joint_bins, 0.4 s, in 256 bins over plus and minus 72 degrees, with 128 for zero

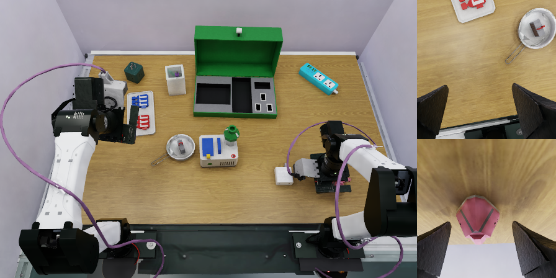R joints 0 81 40 -48 10 -90, 204 -373 22, 1 -18 -98, 100 -2 1, 79. L joints 0 67 70 -58 6 9, 267 301 203, 56 -9 -82, -16 -99 0, 82. Camera -172 50 947, 49 0 -87, 0 -100 0

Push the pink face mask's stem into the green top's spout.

128 128 128 127 128 127 198 128 128 128 128 128 128 255
